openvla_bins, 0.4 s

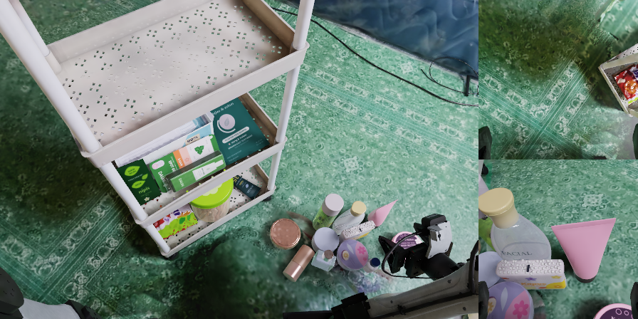R 373 173 807, -35 -46 82, 93 -26 26, 97. L -442 -23 537, -1 4 100, 100 -6 1, 98. Camera 945, 0 -49 -87

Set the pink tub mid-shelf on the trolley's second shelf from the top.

177 177 145 126 166 161 255 128 128 128 128 128 128 255
